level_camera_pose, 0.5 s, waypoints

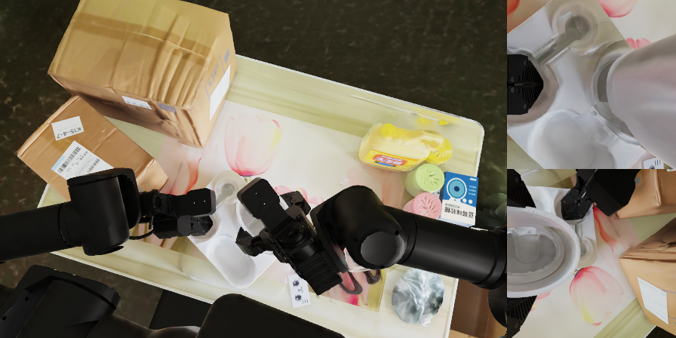R 19 882 124, -28 90 33, 77 0 64, 90. L -110 1032 128, 35 94 3, 8 0 -100, 0. Camera 1055, 0 97 24, 100 0 0
R505720281472590533577500564090 L472758282535594503508500400000

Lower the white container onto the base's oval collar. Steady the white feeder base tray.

R505724281473590533577500564048 L472759282534594503508500400000
